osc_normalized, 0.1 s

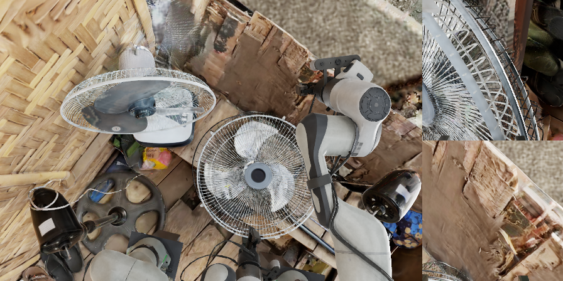R 705 -123 480, 39 15 -91, 34 -94 -1, 68. L 189 -61 183, 59 5 -81, -80 22 -56, 50. Camera 330 120 1469, 14 3 -99, 22 -98 0

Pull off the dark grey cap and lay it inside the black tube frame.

[0.000, 0.000, 0.000, 0.000, 0.000, 0.000, -0.55, -0.005, -0.002, 0.009, 0.000, 0.000, 0.000, -0.15]
